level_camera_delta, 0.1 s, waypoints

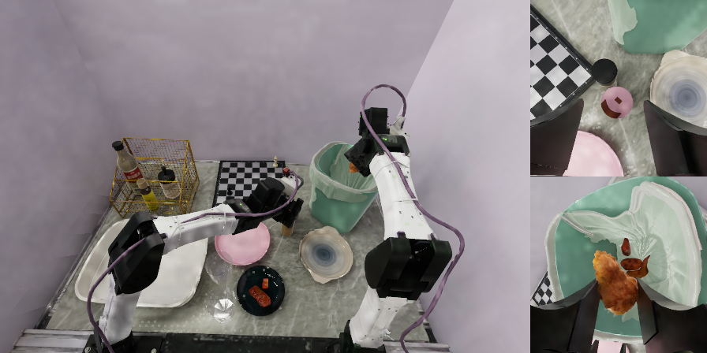R 310 504 558, 39 65 65, 61 34 -71, 42. L 91 652 486, 61 49 63, 72 0 -70, 73. Camera 803, 2 71 70, 100 -2 0

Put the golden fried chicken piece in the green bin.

R498472514511497497458 L500505499499498502501
